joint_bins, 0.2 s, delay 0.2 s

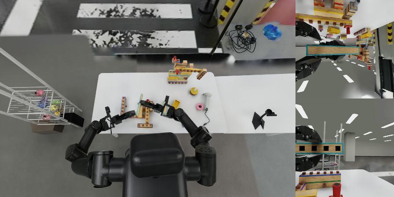R joints -29 -20 45 -58 -101 38 34, 467 74 187, 37 93 3, 3 2 -100, 31. L joints -9 47 -30 -76 100 45 -45, 383 133 184, 39 -92 -1, -3 -3 100, 48. Camera 47 22 1337, 37 0 -93, -2 -100 -1

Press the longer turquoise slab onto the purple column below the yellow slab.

128 128 128 128 128 128 128 0 127 126 128 128 129 127 131 119
